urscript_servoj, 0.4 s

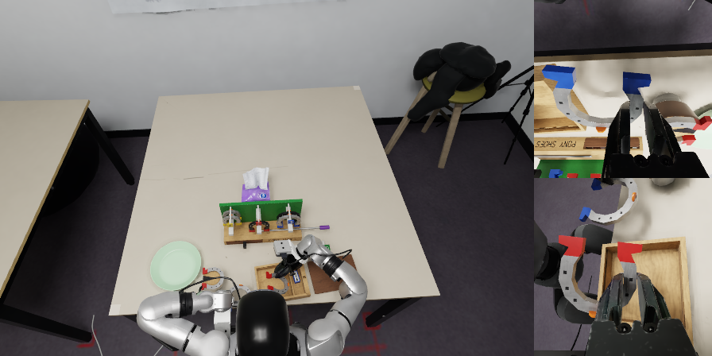R joints -64 -51 49 3 38 36 77, 238 -42 99, -31 68 -66, 95 14 -29, 12. L joints -100 84 -104 -56 27 -5 -68, 173 128 71, 26 -1 -96, 5 100 0, 12. Camera -88 2 1150, 57 -3 -82, -7 -100 -1
servoj([-1.1194, -0.8845, 0.8493, 0.0501, 0.6640, 0.6236, 1.3456]) # right
rq_move(216) # right
servoj([-1.7408, 1.4714, -1.8132, -0.9826, 0.4676, -0.0874, -1.1886]) # left
rq_move(217) # left

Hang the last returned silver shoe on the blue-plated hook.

servoj([-1.3159, -0.7179, 1.1021, 0.0321, 0.3106, 0.5939, 1.2693]) # right
rq_move(255) # right
servoj([-1.7342, 1.4723, -1.8210, -0.9823, 0.4787, -0.0927, -1.1880]) # left
rq_move(255) # left
